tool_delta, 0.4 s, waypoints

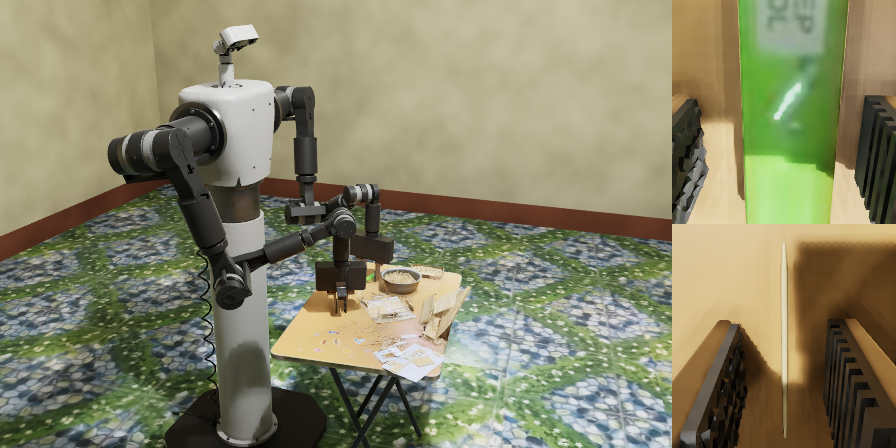R 13 883 1700, -1 100 1, -100 -1 -7, 22. L 113 881 1921, -1 100 -1, 83 0 -56, 40. Camera 895, 0 34 94, 100 0 0

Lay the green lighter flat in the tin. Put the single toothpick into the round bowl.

R501500500500500499499 L502500501499501500501
